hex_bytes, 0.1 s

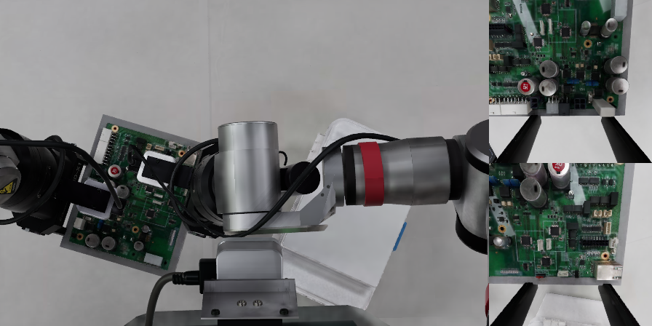R -51 1041 117, -25 97 6, 28 1 96, 86. L -243 1033 115, 23 97 -7, -28 0 -96, 87. Camera 1175, 0 99 15, 100 0 0

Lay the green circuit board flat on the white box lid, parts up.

81F7F777A7FF7F47FD00282680277F7F07F2810015
